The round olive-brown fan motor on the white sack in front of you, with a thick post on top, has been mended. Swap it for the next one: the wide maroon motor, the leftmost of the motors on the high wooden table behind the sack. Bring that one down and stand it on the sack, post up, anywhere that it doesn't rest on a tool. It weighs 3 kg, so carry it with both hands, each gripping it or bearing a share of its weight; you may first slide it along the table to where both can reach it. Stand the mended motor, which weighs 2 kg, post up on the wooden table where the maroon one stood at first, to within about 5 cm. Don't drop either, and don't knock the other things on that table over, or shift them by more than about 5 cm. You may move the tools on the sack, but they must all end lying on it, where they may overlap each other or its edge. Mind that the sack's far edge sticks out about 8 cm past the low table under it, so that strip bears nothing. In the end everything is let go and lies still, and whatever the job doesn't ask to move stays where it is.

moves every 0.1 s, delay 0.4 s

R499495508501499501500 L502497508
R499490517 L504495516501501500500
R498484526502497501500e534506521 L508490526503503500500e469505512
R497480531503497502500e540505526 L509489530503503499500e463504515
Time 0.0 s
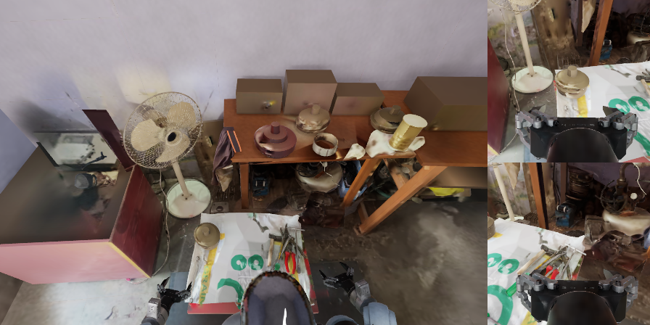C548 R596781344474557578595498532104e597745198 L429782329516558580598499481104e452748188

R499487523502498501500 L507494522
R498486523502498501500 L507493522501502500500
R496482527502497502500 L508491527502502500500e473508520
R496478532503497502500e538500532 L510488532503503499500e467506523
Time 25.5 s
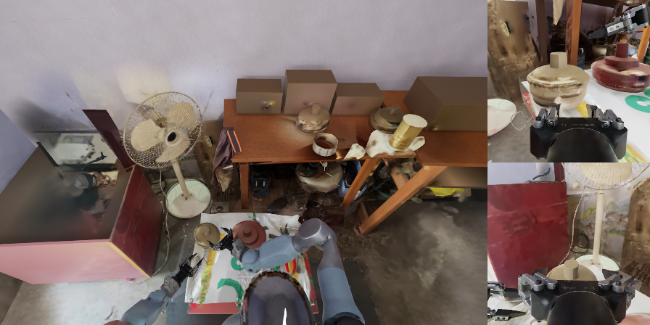C548 R455803393430536562567502574100e574715348 L436832374552528580584500446047e389737261

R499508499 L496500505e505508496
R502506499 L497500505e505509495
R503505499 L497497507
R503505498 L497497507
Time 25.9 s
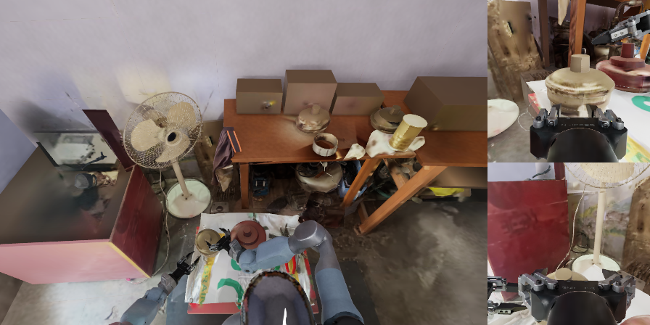C548 R451805393430536562567502574100e571717348 L431832376552528581584500446047e390739260

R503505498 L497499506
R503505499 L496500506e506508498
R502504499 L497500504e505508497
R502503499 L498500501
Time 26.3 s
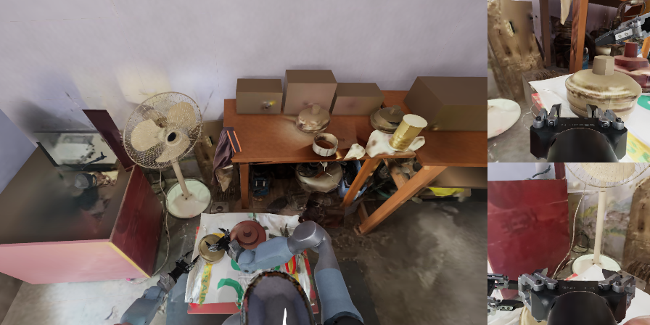C548 R451806393430536562567502574100e570717348 L430832378552529581584500446048e392741259

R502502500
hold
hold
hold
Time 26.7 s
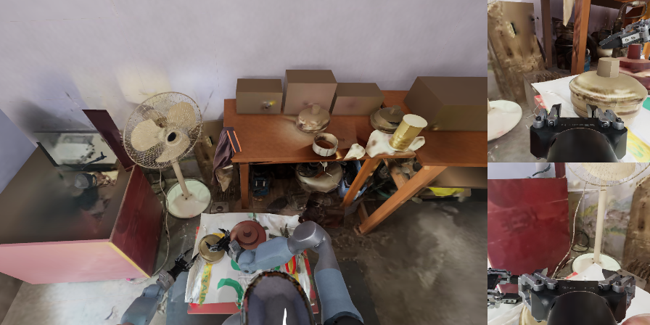C548 R452807393431537562567502574100e570717348 L428832379551528581584500446048e393743259

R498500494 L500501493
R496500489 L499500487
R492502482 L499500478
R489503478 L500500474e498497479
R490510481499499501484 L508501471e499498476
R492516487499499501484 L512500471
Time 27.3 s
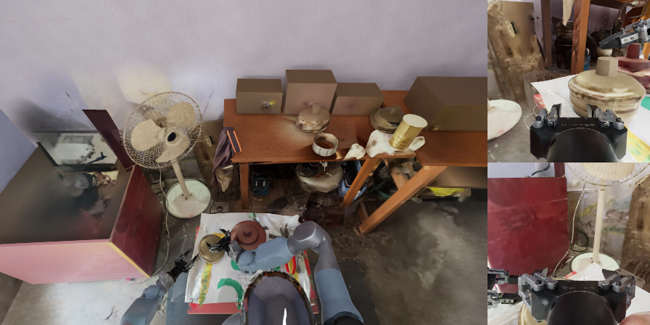C548 R452807392431537562567501574100e570718347 L429832377552528581584500446048e392742256

R496519495500500500476 L518498475
R497518500500500500485 L518499480
R498515501500500500484e499515494 L518499485e504503484
R499512502500500500490e500514494 L515500487e505506483
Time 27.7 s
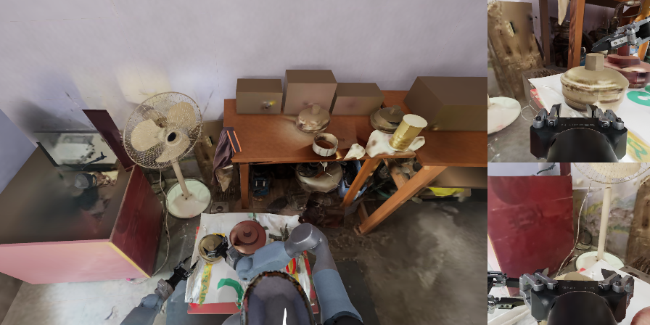C548 R449811385430537561567502574088e567721346 L431832366551528581585500447048e391740250

R499507501500500501460 L507498494
R500502503501500500460 L502498498
R500499502500500500460
R497498498500499501460
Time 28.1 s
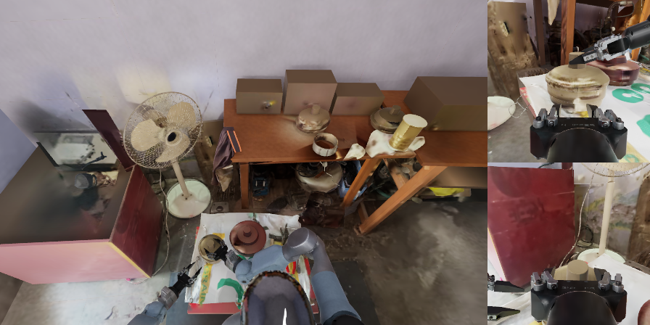C548 R448817384430537561566502575068e565726345 L437832360552529581584500446048e391739245

R497498498500499501460
R497498498500500501460
R497499498
R498498498
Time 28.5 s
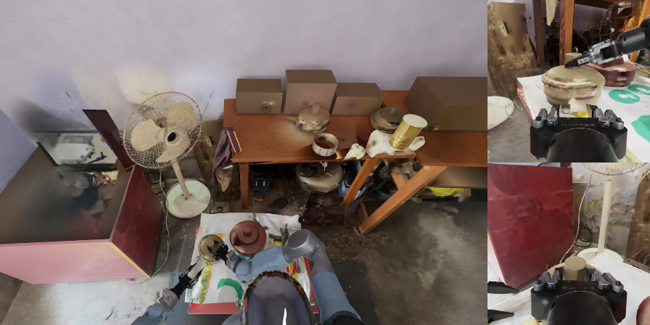C548 R449818385431537562567501574040e566728344 L438832359552528581584500446048e392740243

R498497498
R498495498
R498494499 Le505506494
R498493500 Le506508492
R498491501
R498488502
R498486504
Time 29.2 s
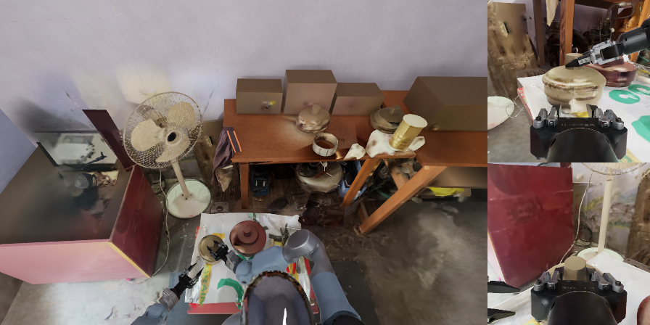C548 R448818384431537562567502574040e566727344 L437832359552529581584500446048e392740242

R498483506 Le507508493
R498481508 Le508509492
R497478510
R495475511502501502490
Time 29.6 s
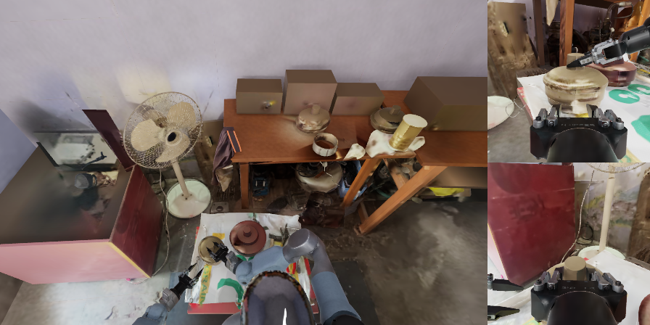C548 R449818382431539561566502575040e566727344 L438832359551528581584500446048e393741240

R495472512503501503490
R494470512503501504490 Le507508493
R493468512503501504490 Le508509492
R493467512503501504490
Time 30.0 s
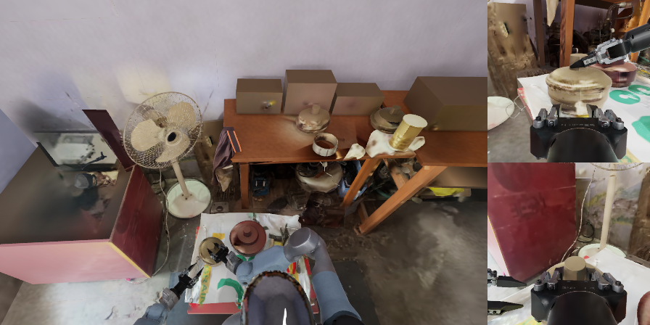C548 R450817381431541560566501575040e567725345 L438832359551528581585500447048e395743239

R493468512503501504490
R494471512503501503490
R494473512503501503490
R494473512503501504490 Le508508494
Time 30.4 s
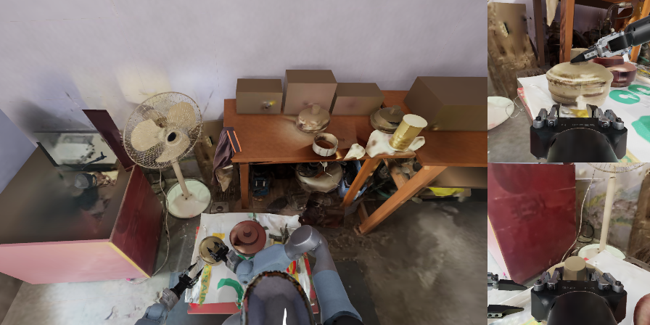C548 R450813381431541560566501575040e568722346 L438832359551528581585500447048e396744237

R494472512503501504490 Le509509493
R494472512503501504490
R494473512503501504490
R494476512503501504490
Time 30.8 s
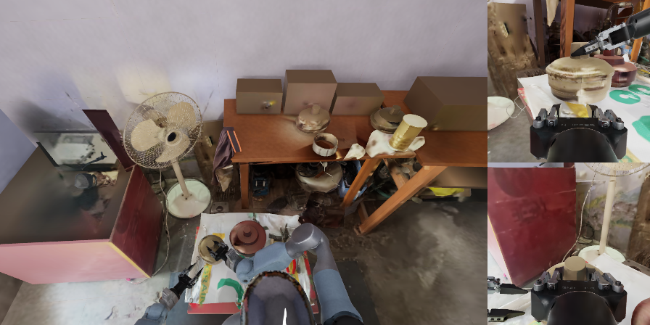C548 R450810381431541560566501575040e569720347 L438832359552528581584500446048e396745237

R494479512502502503490
R494480512502502503490
R493479511503501504490
R492478511503500504490
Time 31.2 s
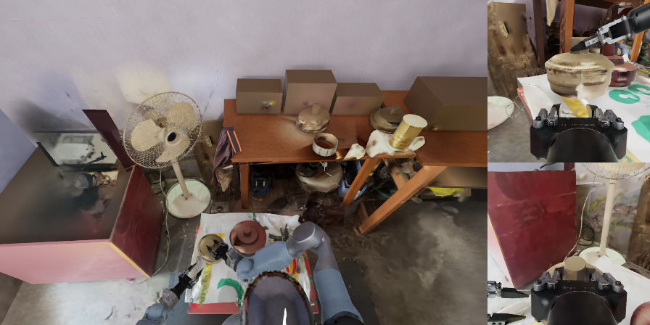C548 R450808381431541560566501575040e569718347 L438832359551528581585500447048e398746235

R494482509503501503490
R498491506
R500498502
R498500499
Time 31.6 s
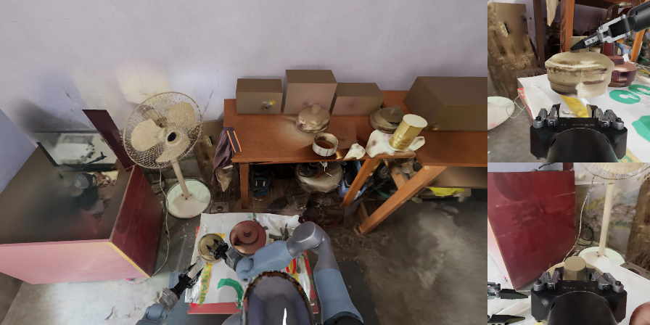C548 R449806383431540560566502575040e570718348 L438832359551528581584500447048e398746235

hold
hold
hold
hold
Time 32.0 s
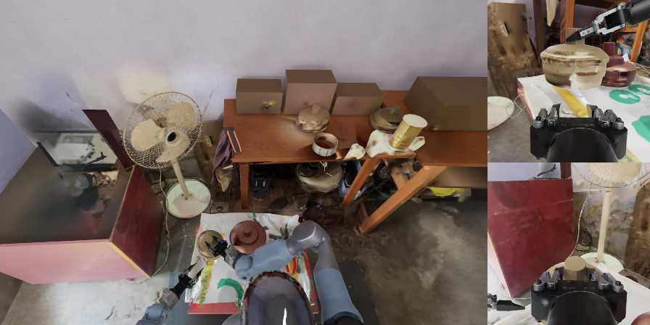C548 R448803384431538562567501574040e569717348 L438832359551528581584500446048e398746235

hold
L507502511
L514504522
L518502529
L517503530
L515503526e516520513
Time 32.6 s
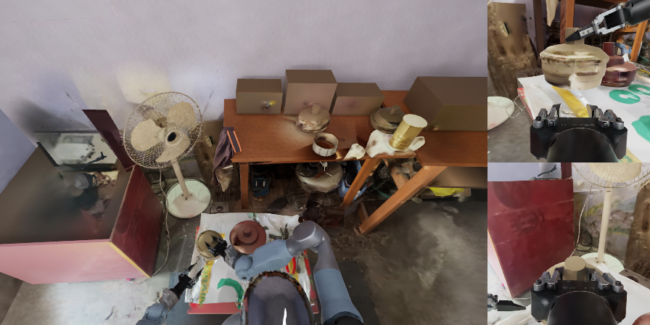C548 R448803384431538562567501574040e569717348 L438833360551529581584500446048e399748236

L513502522e515518511
R501501498 L505496514
R501502497 L500490509
R500503495 L499488506
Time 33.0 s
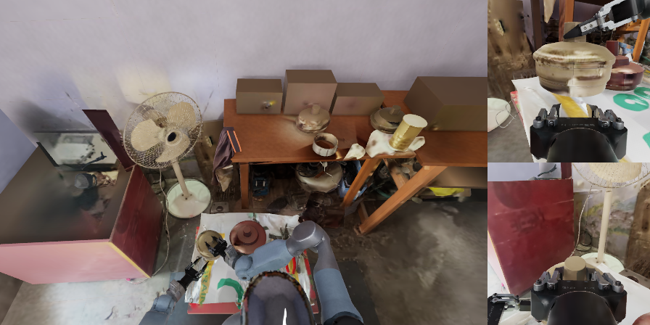C548 R448803384431538562567501574040e569717348 L446834371552529581584500446048e403753241

R499504492 L501486506
R500505491 L502484507
R500505490 L502482508
R500506489 L502481509503500499500
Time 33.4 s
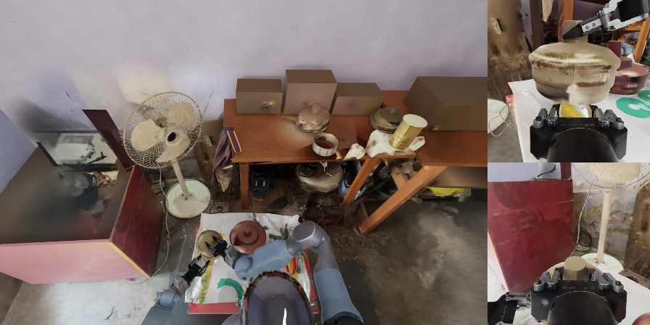C548 R448803385431537562567501574040e569717348 L447833374551530580584500446048e405756242

R499507489 L501482510504500498500
R499507489498498499490 L501481511504500498500
R499506488498498499490 L500479512504499499500
R499505487498498499490 L500477513504499499500
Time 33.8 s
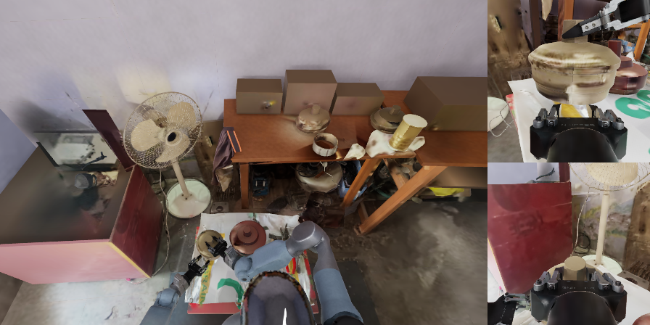C548 R448802384431536564568501573040e569718348 L448833373552532580584499446048e404755242

R499505487498498499490 L501475513504499499500
R499507486498497498490 L501477513504500498500
R499509487498497498490 L501479513505500498500
R499510487498498498490 L500480513505499499500
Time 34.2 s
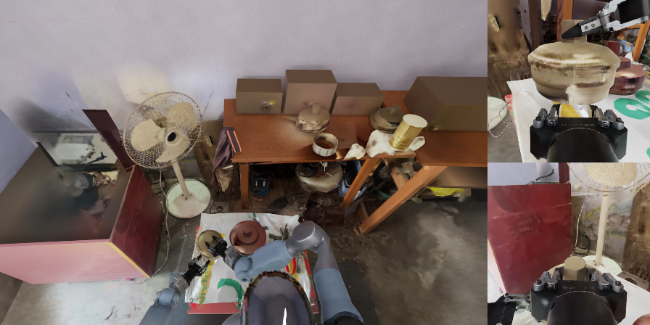C548 R448801384432535564568501573040e569717348 L448832373552532579584499446048e403754241

R499511487497498498490 L499481513505499499500
R499511487497498498490 L500481513505499499500
R499511486497497498490 L500481512504499498500
R499511486498497498490 L500481512504499498500
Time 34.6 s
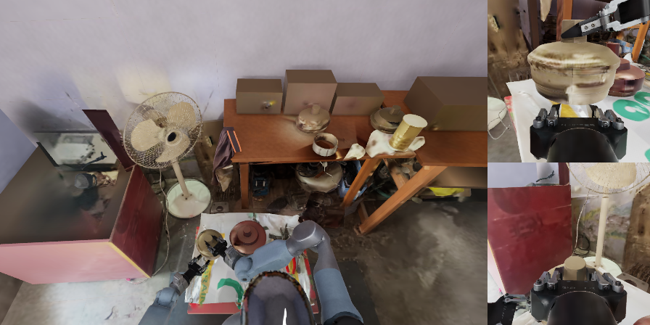C548 R448800384431535564568501573040e569717348 L448831373552532579584499445048e403753241

R499511486498497498490 L500481512504499499500
R499511486498498498490 L500481512505499499500
R499512486497498498490 L500481512505499499500
R499512486497498498490 L500482512505499498500
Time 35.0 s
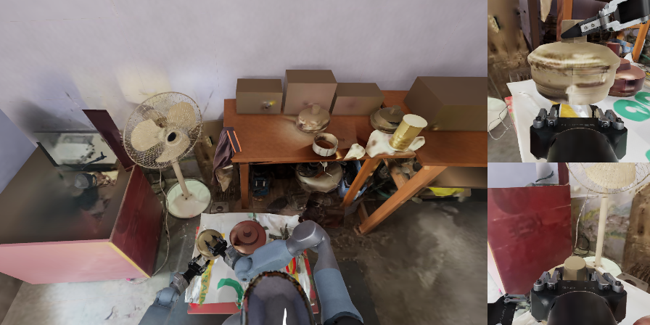C548 R448800385431535564568501573040e569717348 L448831373552532579584498445048e403753241

R499512486497497498490 L500482512505499498500
R499512486497497498490 L500482512504499498500
R498511486498497498490 L500482512504499499500
R498511486498498498490 L499481513504499499500
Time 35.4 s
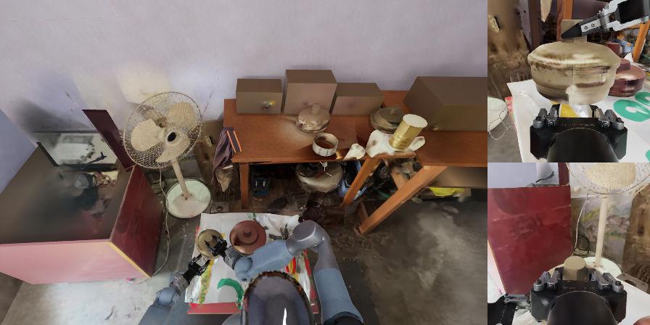C548 R448800385431535564569501573040e569717348 L448831373552532579584499445048e403753241

R499511486498498498490 L499481513505499499500
R499512486497497498490 L500481512505500499500
R499512486497497498490 L500481512505500499500
R499512487497498498490 L500481512504499498500
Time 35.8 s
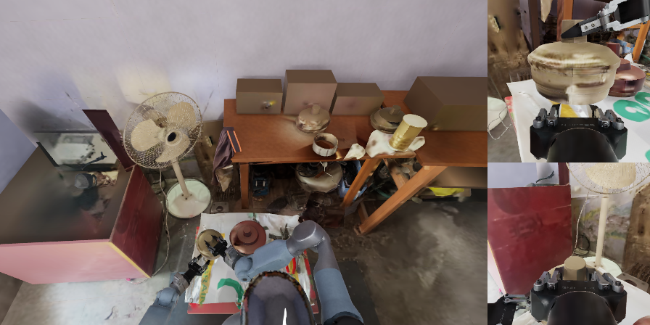C548 R448800385431535564568501573040e569717348 L448831374552532579584498446048e403753241

R499511487498498498490 L499481513504499498500
R499511487498498498490 L499481513505499499500
R500505487498498498490 L501474514505499499500
R502499488497498498490 L502466515505500499500
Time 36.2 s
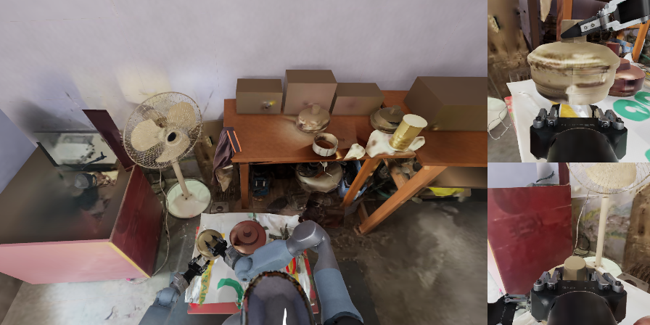C548 R448800384431535564568501573040e569717348 L448831373552532579584499445048e403753241

R503491490497498498490 L504457517505500498500
R504487491498498498490 L505452518505500498500
R506482492498498498490 L507446519505499498500
R508479493497498498490 L509442519505500499500
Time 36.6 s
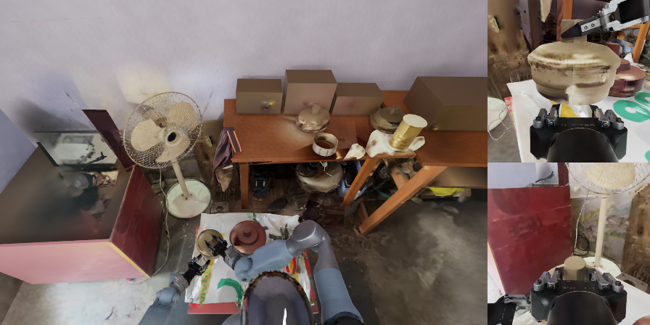C548 R449798385432535564569501573040e570715348 L449829374552532579584499445048e402752241

R511476494497498498490 L512437521506500498500
R512474495497498498490 L514434522506500498500e495493500
R514475496497498497490e526483498 L515435522506500498500e497496501
R514475496498498497490e528485497 L516435521506501498500
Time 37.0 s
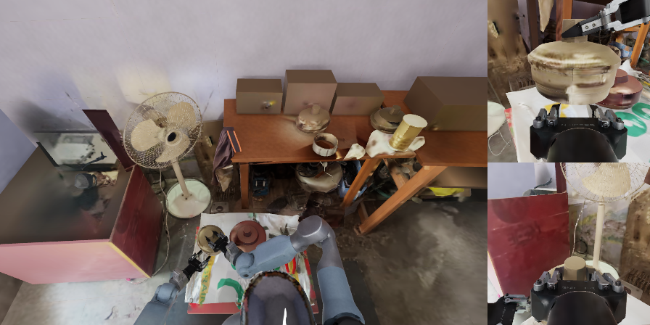C548 R451787387432534565569501572040e575708350 L451818376553533578583498445048e398748240

R515476496497498498490 L517436521506501498500
R517476498497499498490 L518436522506500499500
R518476499497499498490 L519436523507500499500
R518477499497498498490 L520437522507501498500
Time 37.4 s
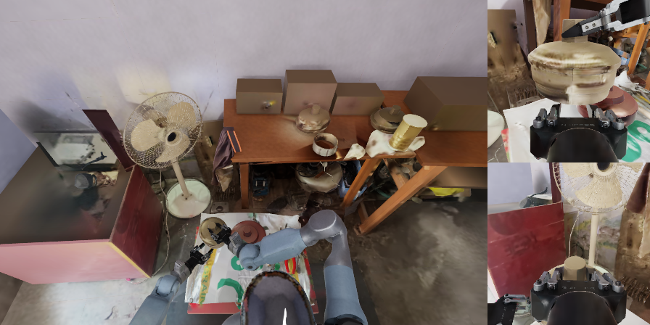C548 R457771391433534565570501571040e584698350 L456802380554533578583497444049e396745240

R519478500497498498490 L521438522506501498500e504509513
R520479501498498497490 L521439522506500498500e506511515
R521479501498498497490e528487487 L522439523507500498500
R522480502497499498490e528489486 L523440522507500498500
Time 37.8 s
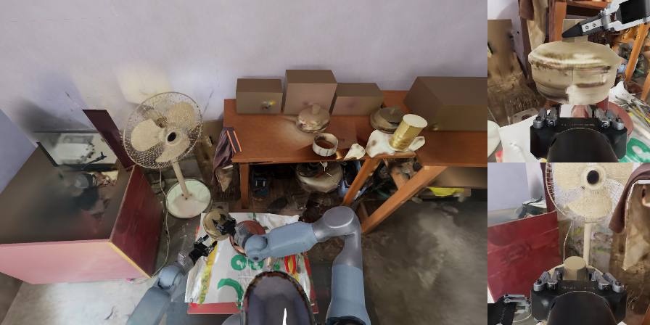C548 R464757396433534566571502570040e594690347 L463788384555533577582498443049e395744243

R523482502496499498490 L523441521506500499500
R522483502496499498490 L523442520506501499500
R522481502497499498490 L523441521506501498500
R522481502497499498490 L523442521506500498500
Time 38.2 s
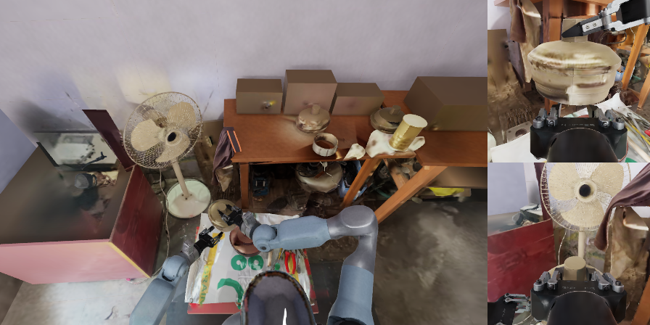C548 R472743401434534567571501570040e605682343 L472774390555533577582498442049e396747249

R522482503497499498490 L523442520506500498500
R521482503496499498490 L522442520506501498500
R521481503496499498490 L522442519506501498500e500492538
R520481504497499498490 L521442520507500498500e498487539
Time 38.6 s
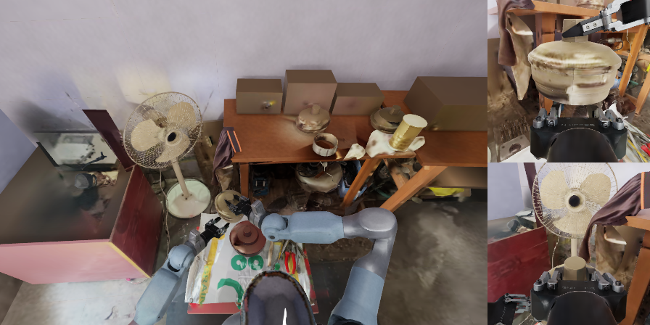C548 R482730406435534568572501569040e614676337 L481761395556533576581498441049e398750259

R520481503497499498490 L520443519507500499500
R521482504496499498490 L521444519506500499500
R521481505496499499490 L522443519506500498500e504484542
R520480506496499499490 L521442520506500498500e495470543
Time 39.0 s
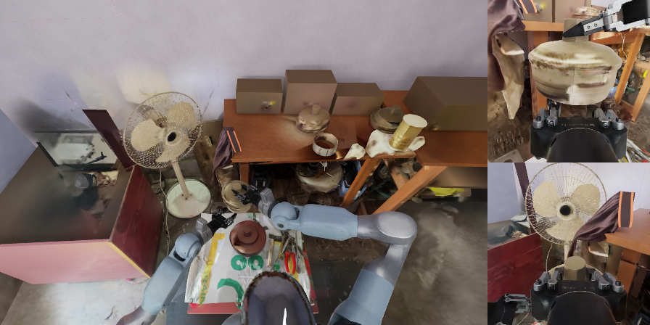C548 R490716411436534569573500568040e622671330 L489748401558533575580497440049e401751272

R520480505496499499490 L520443519506500499500
R520480505496499499490 L520443519506500499500
R520481506496499499490 L521445520505500498500e500464540
R520482507495499499490 L520447520505500499500e502462538
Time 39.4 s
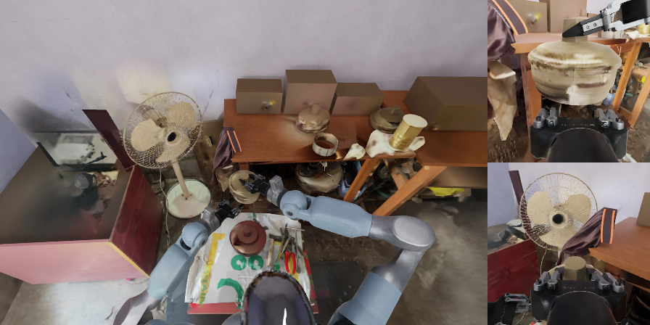C548 R499704417437534569574500568040e627667324 L499735406559533574579497439049e402745287

R520483511495500500490 L520447524505500499500
R520482514496500500490 L520447527505499498500
R519487517496499500490 L519453530505499498500
R517493517495499500490 L518459530505499498500
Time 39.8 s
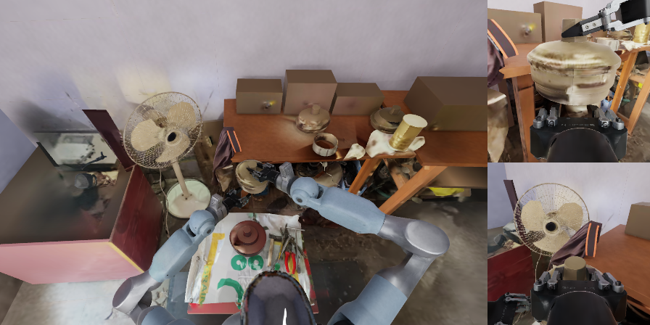C548 R508691422437535570574499567040e630664320 L508722411560533573578498437049e402734301

R511501511495499500490 L511467523504499498500e508473521
R508503513496499500490e494489501 L510470525504499499500e507470519
R510502519496498500490e491487503 L512469532504499499500
R509503515496499500490 L510469528504499497500
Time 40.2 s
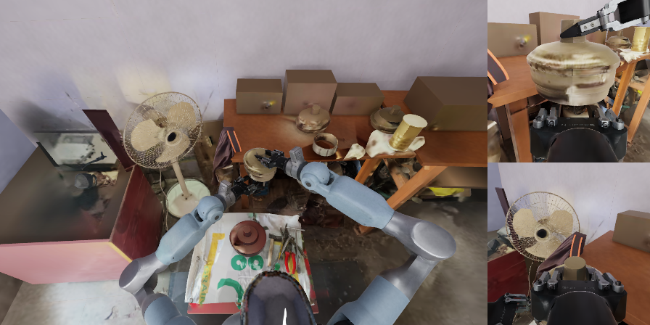C548 R517680431439534571576499566040e630662318 L517711421561531573577498437049e407724313

R508506517496499501490 L510472528504499497500
R508509522495499500490 L511475534504499498500e513471518
R508511518495499501490e489493507 L510476529504499497500e508468514
R506512518496499501490e487492508 L507477530504499498500
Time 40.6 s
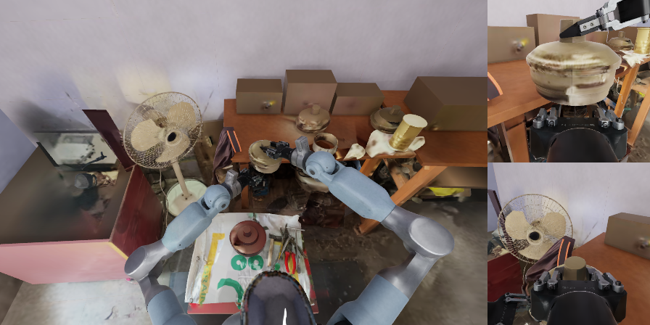C548 R523677440439534571576499565040e628659319 L522708429561532573577499436049e412716321

R507513523496499500490 L510478535504500498500
R506512519496499500490 L508477530504499497500
R505513520495499501490 L508478529504499497500e515477512
R506514524495499501490 L510478533504500497500e518474513
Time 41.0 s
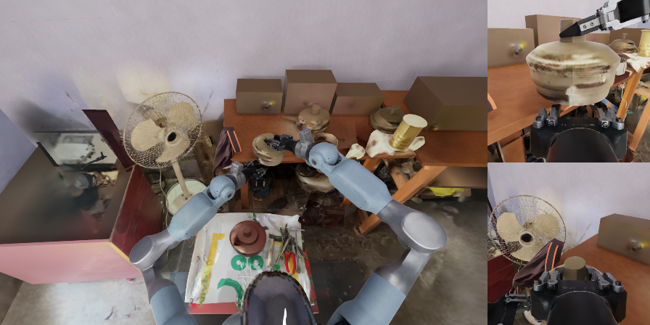C548 R526676449439535572576499565040e624657322 L526708439561533572576499435049e417710327

R506512520496500502490 L508477530505499498500
R505512516496500502490 L507477526504499498500
R502512514496499501490e485498510 L507478524504500498500
R502511514496499501490e484497510 L506477523504499497500
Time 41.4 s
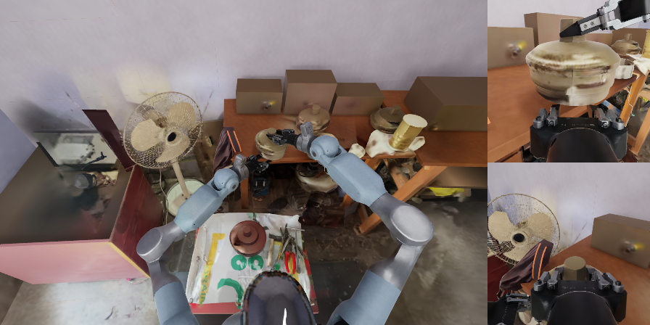C548 R530677461440535572576498565040e618657326 L530709450562532571576498435049e424705332

R501511509496499501490 L505476518504499497500e512483506
R500510507496499502490 L505475516504499497500e509481505
R499510505496499502490 L504476514505500498500
R498510503496499502490 L503476512505500498500
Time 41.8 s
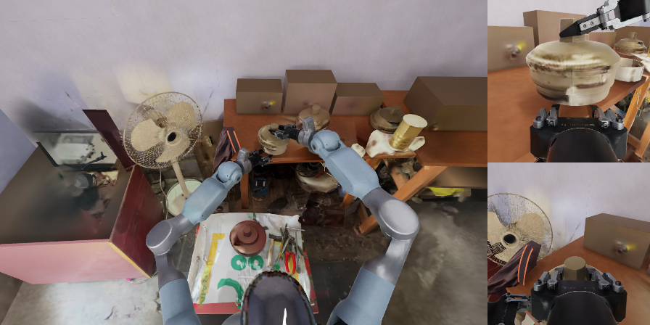C548 R533678468441536572577498564040e613657330 L533710458562533571576499435049e430701336

R497510501496498502490 L503476510504499498500
R497510501496498501490 L503476510504499497500
R497510501496499501490 L503476510504500497500
R496511501496499501490 L503476509504500497500e506485502
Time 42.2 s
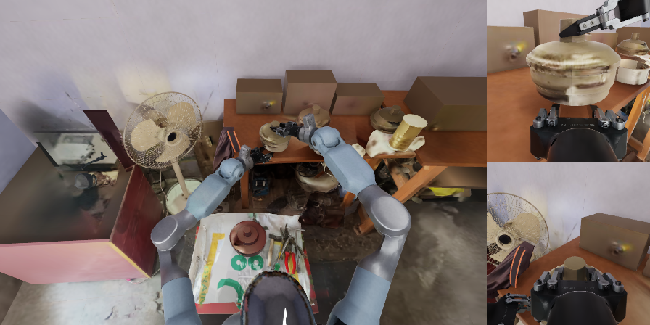C548 R535678473441536573578499563040e609657333 L534710462562532571575499434049e434698337

R497511499496499502490 L503477508504499498500e504484502
R496510497496498502490e496497501 L502476506504499498500
R495509495496498502490e497496500 L501475504504500498500
R495508495497499501490 L501474504504500497500
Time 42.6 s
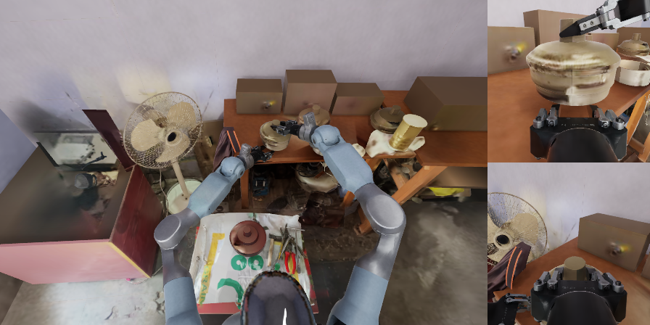C548 R536678475441536573578498563040e607658334 L535710465563532571575498434049e436697338

R495508495497499501490 L501474504504500497500
R495509494496498502490 L502474503504499497500
R496509494496498502490 L502474503504499497500
R495509495496499502490 L502474503504500497500
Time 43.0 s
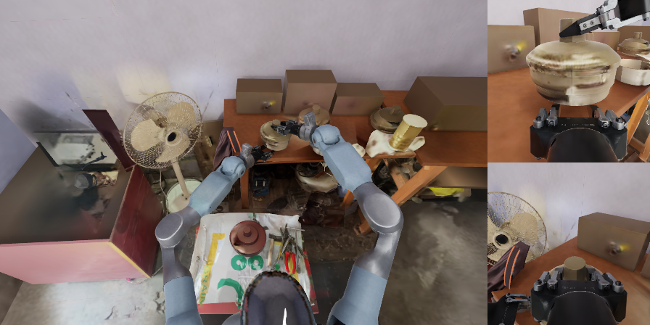C548 R536678476441536573577499563040e606657335 L535710466562533571576499434049e437695339

R495509495496499502490 L501474503504500497500
R495509495496499502490 L501474503504500497500
R495509494496498501490 L501474503505499497500
R495509494496498501490 L501474503505499497500
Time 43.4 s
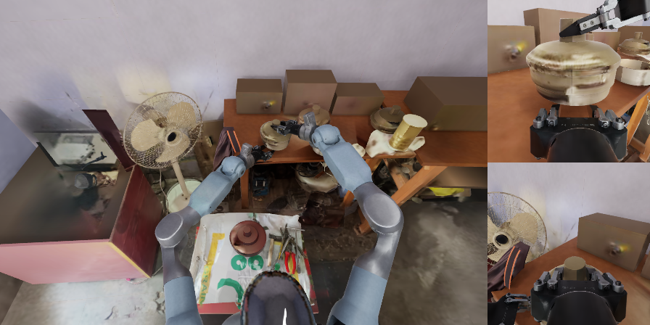C548 R536678476441536573577499563040e606657335 L535710466562533571576499435049e437694339

R495509495496499502490 L501474503504500497500
R495510495496499502490 L501475503504500497500
R495510495496499501490 L501475503504500497500
R495509495496499501490 L501475503504500497500
